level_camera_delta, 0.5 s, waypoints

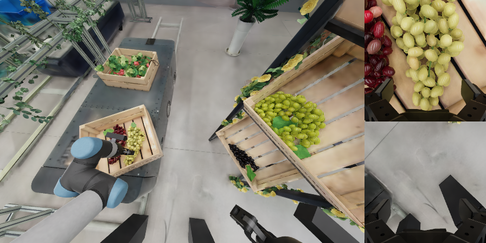R 163 338 -134, -2 100 -2, 66 0 -75, 85. L -348 645 110, -4 99 12, 98 6 -18, 85. Camera 763, 0 90 44, 100 0 0

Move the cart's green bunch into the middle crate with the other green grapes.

R500500500 L501570510500499500500
